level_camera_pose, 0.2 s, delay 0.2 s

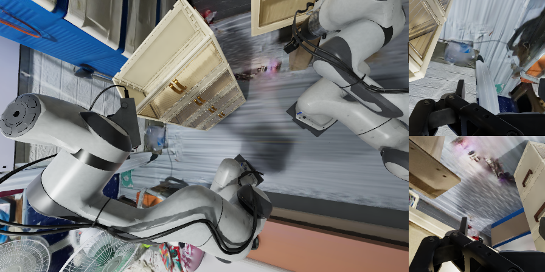R 113 689 431, -31 89 34, -72 1 -69, 88. L -474 403 14, -41 91 -8, 21 1 -98, 88. Camera 1372, -39 92 5, 92 39 0
R528672358469589534428501431088 L382601253459591492521501402088

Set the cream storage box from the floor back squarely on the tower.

L381601253459591491521500402087
